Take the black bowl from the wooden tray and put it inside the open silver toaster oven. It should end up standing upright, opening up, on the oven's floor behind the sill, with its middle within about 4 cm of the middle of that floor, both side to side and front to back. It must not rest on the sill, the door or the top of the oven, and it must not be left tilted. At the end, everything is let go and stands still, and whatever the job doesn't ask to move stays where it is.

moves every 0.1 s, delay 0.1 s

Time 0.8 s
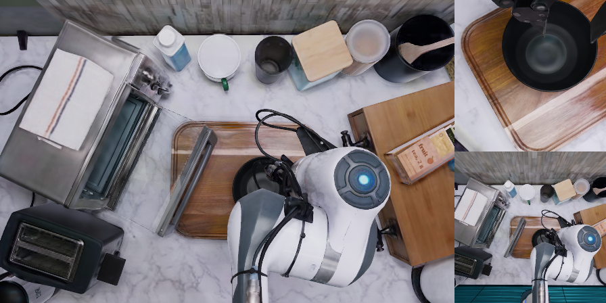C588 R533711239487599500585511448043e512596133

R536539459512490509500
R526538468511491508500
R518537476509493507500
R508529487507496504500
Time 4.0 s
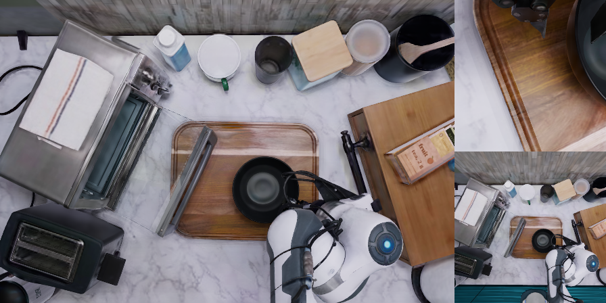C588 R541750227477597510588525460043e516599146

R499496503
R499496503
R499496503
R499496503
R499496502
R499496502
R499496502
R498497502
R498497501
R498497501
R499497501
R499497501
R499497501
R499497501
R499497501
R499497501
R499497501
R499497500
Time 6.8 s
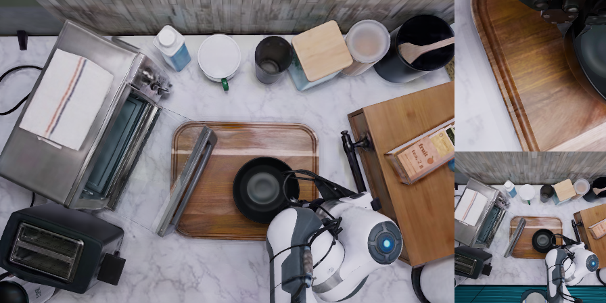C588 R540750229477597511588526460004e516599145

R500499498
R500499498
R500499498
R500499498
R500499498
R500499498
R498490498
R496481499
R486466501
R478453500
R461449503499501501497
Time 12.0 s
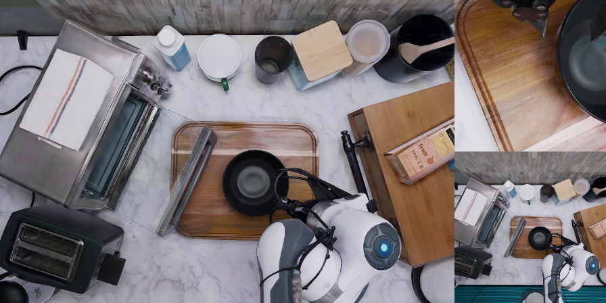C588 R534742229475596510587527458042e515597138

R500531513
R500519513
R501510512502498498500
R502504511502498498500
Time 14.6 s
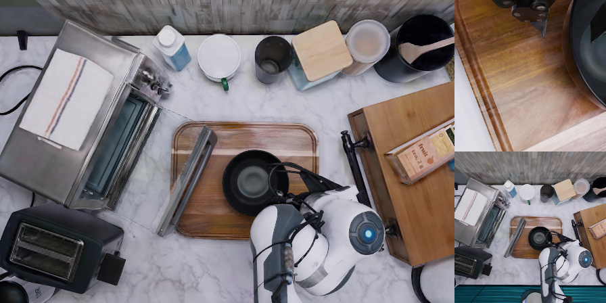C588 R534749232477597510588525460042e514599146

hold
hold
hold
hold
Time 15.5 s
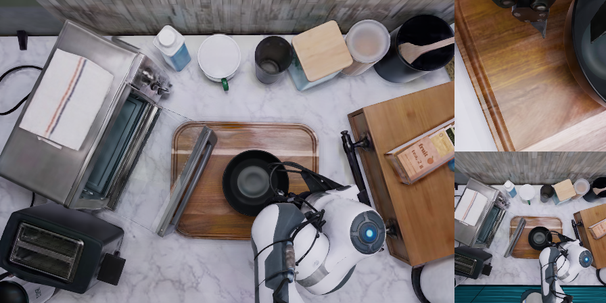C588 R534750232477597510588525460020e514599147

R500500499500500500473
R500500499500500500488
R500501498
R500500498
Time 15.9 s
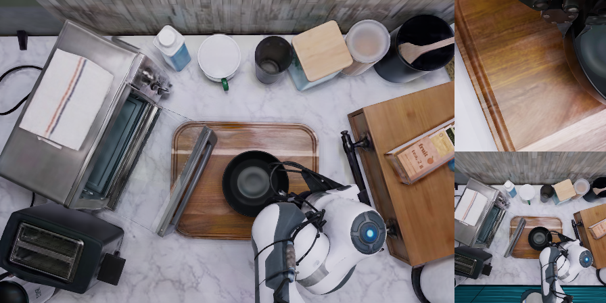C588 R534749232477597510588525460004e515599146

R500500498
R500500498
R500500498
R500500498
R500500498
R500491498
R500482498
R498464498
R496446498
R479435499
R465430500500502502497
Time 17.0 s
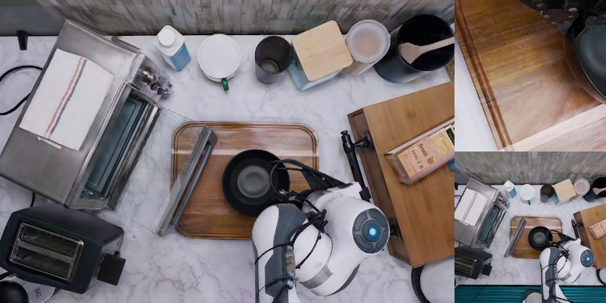C588 R532739234476597510588526461004e514597140

R447445500
R435461501
R429480500499501500497
R427494498
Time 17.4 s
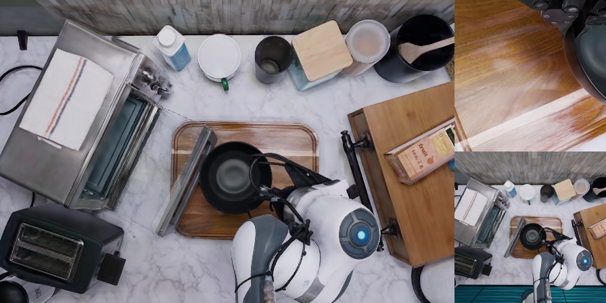C588 R515728238474596512587529461004e512596131

R429500499
R431501503500502500497
R438501505
R446502505501503501497
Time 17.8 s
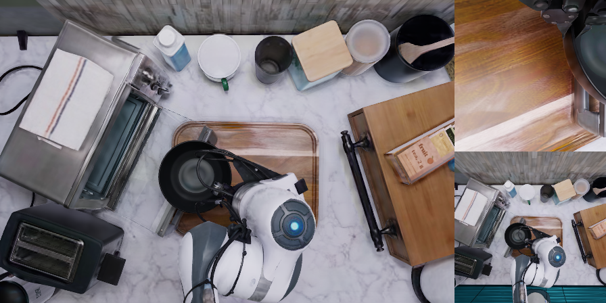C588 R493729238474596510588528462004e510596131

R460503505501503500497
R470503505501503500497
R483501504500504500497
R491499503500504500497
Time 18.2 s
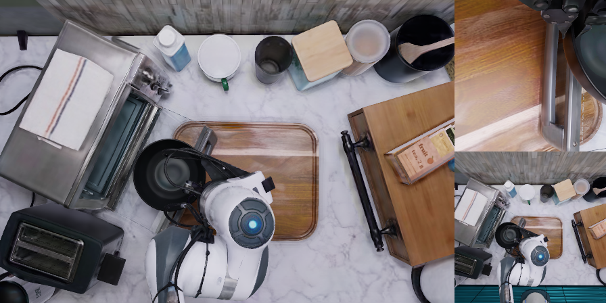C588 R482730239474596511588529463004e508596133

R496497503500504500497
R497496503501503500497
R497496503501503500497
R497496503500503500497
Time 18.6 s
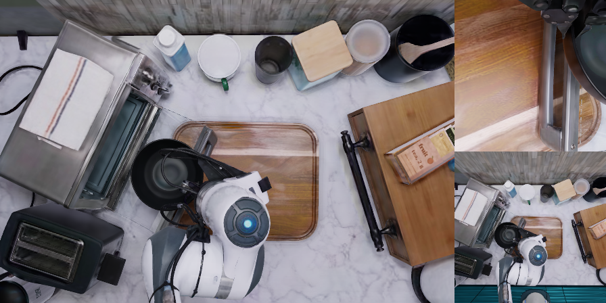C588 R482731239474596511588528462004e508596133

R497496502
R497496502
R497496502
R497496502
R497496502
R497496502
R499496502
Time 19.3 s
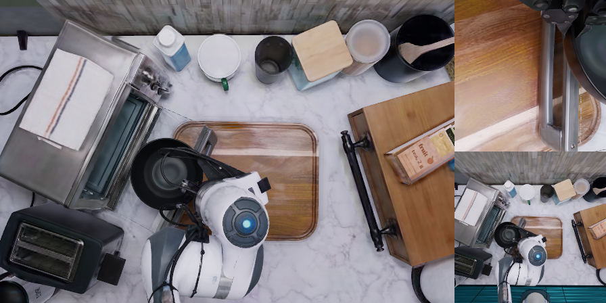C588 R481730239474596511587528461004e508596133

R500497502
R502498501
R502499500
R502499500
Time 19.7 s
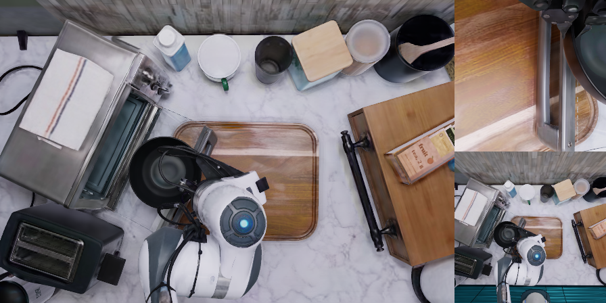C588 R480730240474596511587528460004e507596133

R502499499
R502499499
R502499499
R502499499
R502499499
R502499499
R502499499
R502499499
R502499499
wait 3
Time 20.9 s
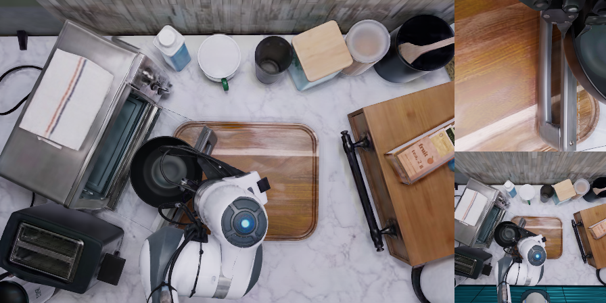C588 R481730240474596511587528460004e507596133

hold
R492502503
R483505507
R470509513501500501497
R460513520
R453518526501501503497
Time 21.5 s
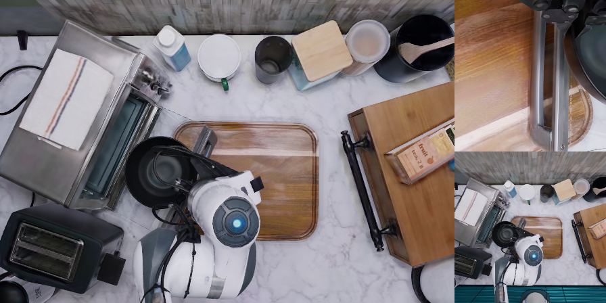C588 R475729241474596512587529461004e506596135

R449521529501501503497
R448522531501502504497
R448521532501502504497
R448519532501502504497
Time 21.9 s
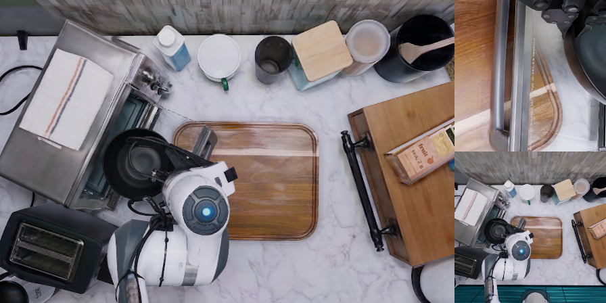C588 R461733247471595513586532461004e503598142

R448517531502502504497
R449515530502502505497
R451514529502502505497
R456516527502501504497
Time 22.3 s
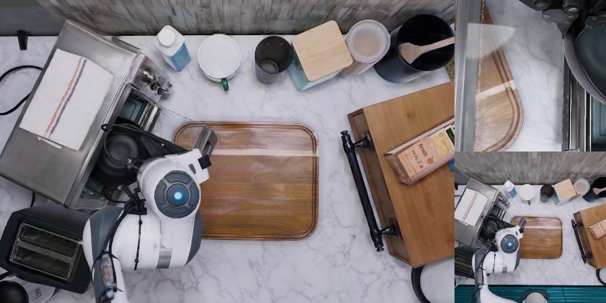C588 R447735254466593515585537461004e499601151

R460518525502501504497
R467523522502502503497
R472527519501502503497
R480530515
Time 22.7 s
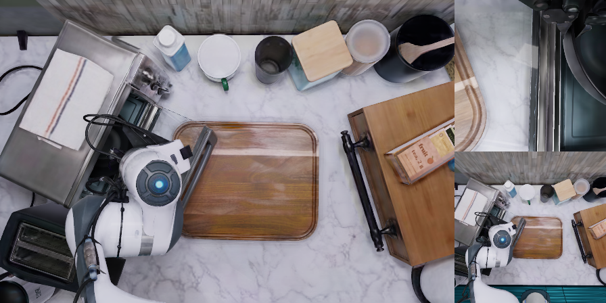C588 R437738258463592516583540461004e495604157

R486530512
R491528510
R493524508
R494518507
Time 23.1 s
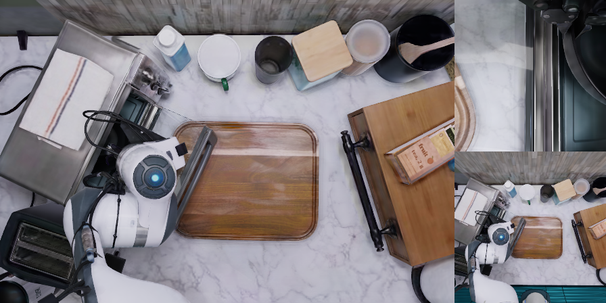C588 R435744260463592516582540459004e494607162

R495513506
R495510506
R496508505
R496508505
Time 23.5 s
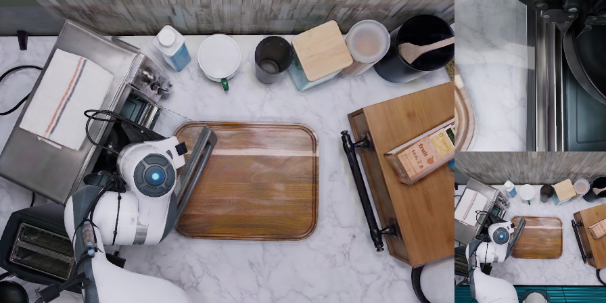C588 R435745260463591516582540459004e493608164

R496509505
R496509505
R496509505
R496509504
R496509504
R496509504
R496507504
R496506504
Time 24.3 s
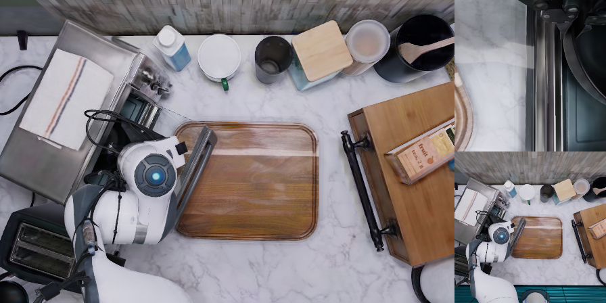C588 R434746261463591516582541460004e493608164

R497506503
R497506503
R497506502
R497507502
R497506502
R497507502
R497506502
R497506502
R497506502
R497506503
R497506502
R498506502
R498505503
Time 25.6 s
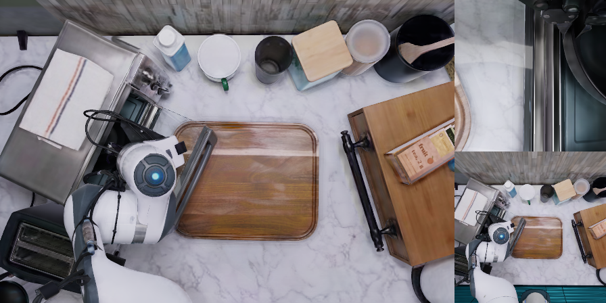C588 R434746261463591517582541460004e493608164

R499505503
R499504503
R499504503
R499504502501499499529
R499504502501499499529
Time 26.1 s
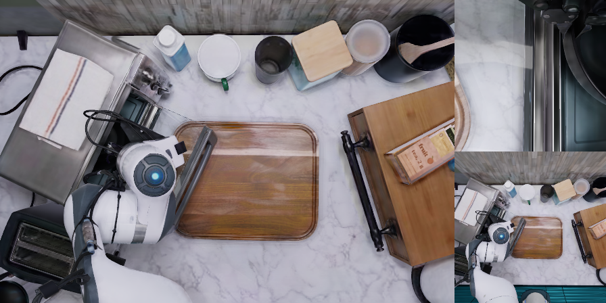C588 R434747261463591517582541460004e493608165

R499504502501499499529
R500506501500499499517
R502507500500500499505
R502507500
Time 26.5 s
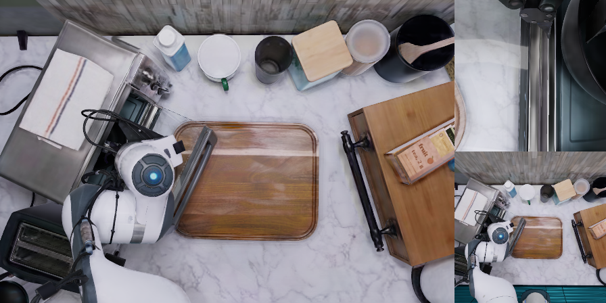C588 R433746261462591517582541461033e492608165

R502506500
R502506500
R502506500
R502506500
R502506500
R502505500
R502497500
R501488500
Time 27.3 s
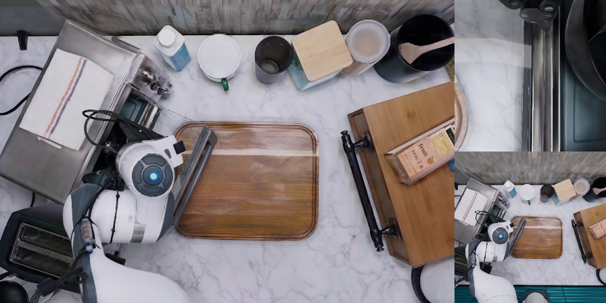C588 R434748261463591517582541460033e492608165

R502476499
R502467498
R506456493
R509449489
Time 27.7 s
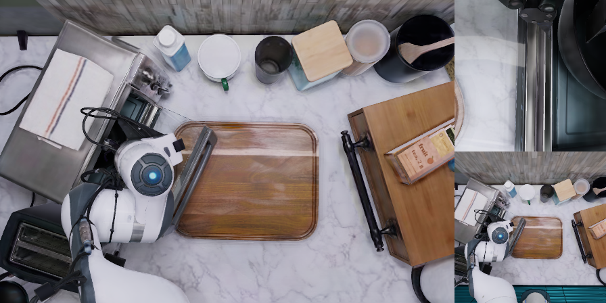C588 R433742263462591519582542462033e493607162

R523449482
R535454475
R547466467497500498500
R555476462497500497500
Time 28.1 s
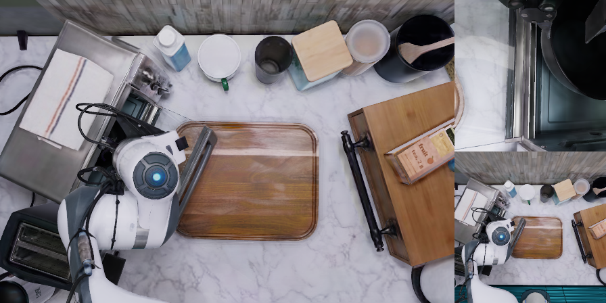C588 R440728262461590519581544461033e497602153

R551486463498499497500
R544491466498499497500
R530494472498498498500
R518496478498498498500
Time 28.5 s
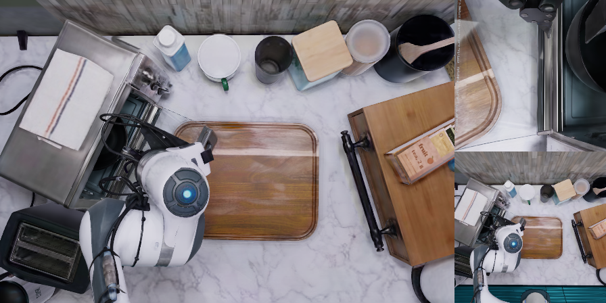C588 R450726257462590519581543460033e500599147

R511496483498498498500
R509497485498498498500
R508497486
R508497486
R508497486
R508497486
R508497486
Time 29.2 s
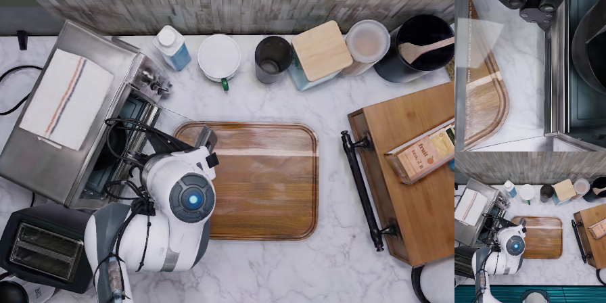C588 R451726255462591518582542461033e501598144

R509496488
R507496492
R504497495
R501499497
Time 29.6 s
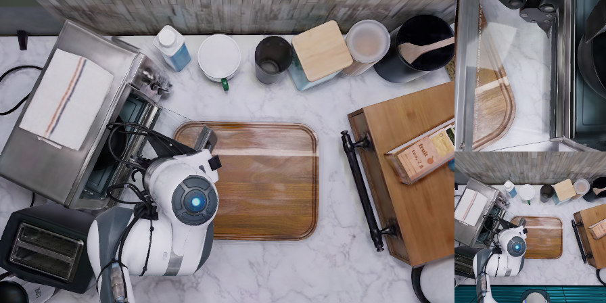C588 R452725253462591517583541462033e502598143

hold
hold
hold
hold
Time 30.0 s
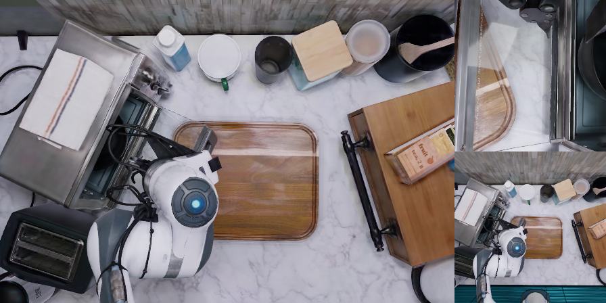C588 R452725252463591517583541462033e502598142

hold
hold
hold
hold
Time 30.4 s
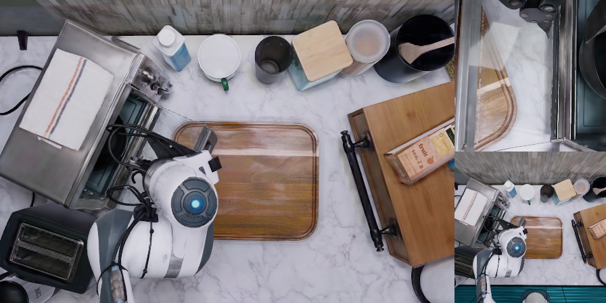C588 R453725252463591517583541462033e502598142

hold
hold
hold
hold
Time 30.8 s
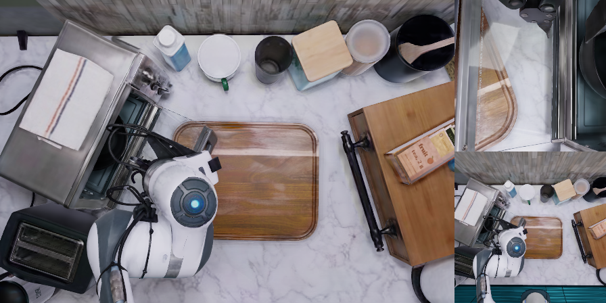C588 R453725252463591517583541461033e502598142

hold
hold
hold
hold
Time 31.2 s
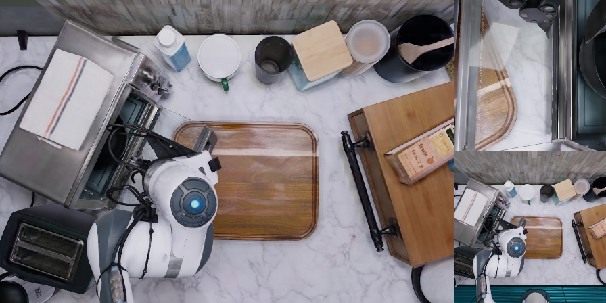C588 R453725252463591517583541461033e502598142

hold
hold
hold
hold
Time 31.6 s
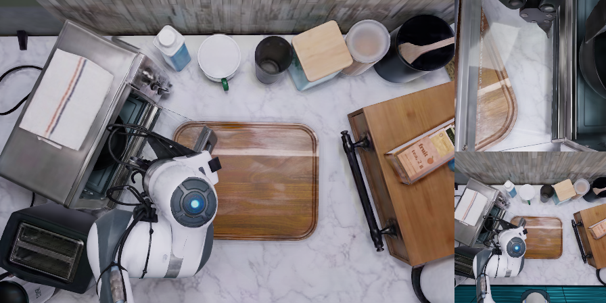C588 R453725252463591517583541461033e502598142

hold
hold
hold
hold
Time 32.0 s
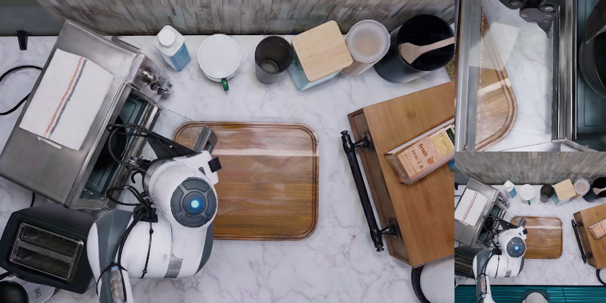C588 R453725252463591517583541461033e502598142

done
